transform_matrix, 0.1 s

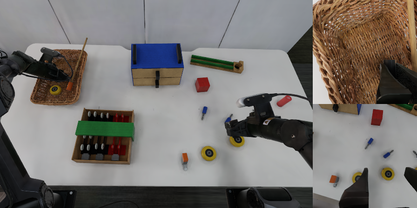R 226 -284 183, 47 13 -87, 25 -97 0, 75. L 514 400 42, 40 -21 -89, -38 -92 5, 19. Camera 0 10 733, 47 -4 -88, -2 -100 3
right matrix: 0.844 0.250 0.474 0.226 0.216 -0.968 0.126 -0.284 0.490 -0.004 -0.872 0.183; gripper: 0.075
left matrix: 0.835 -0.379 0.399 0.514 -0.316 -0.924 -0.214 0.400 0.450 0.053 -0.892 0.042; gripper: 0.019

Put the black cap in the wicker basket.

right matrix: 0.844 0.251 0.474 0.226 0.217 -0.968 0.126 -0.284 0.490 -0.004 -0.872 0.183
left matrix: 0.833 -0.376 0.405 0.515 -0.315 -0.926 -0.209 0.403 0.454 0.047 -0.890 0.043; gripper: 0.000
